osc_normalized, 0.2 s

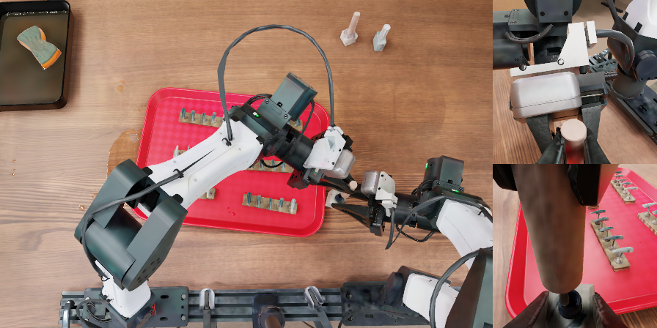R 187 -150 88, 30 88 -36, 94 -34 -6, 28. L 194 -142 173, -49 -81 -33, -86 50 5, 13. Camera 20 34 891, 29 -1 -96, -3 -100 0

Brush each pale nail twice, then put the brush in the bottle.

[-0.003, 0.000, -0.001, 0.002, -0.004, -0.002, 1.00, 0.054, 0.007, 0.028, 0.010, -0.009, 0.039, 1.00]
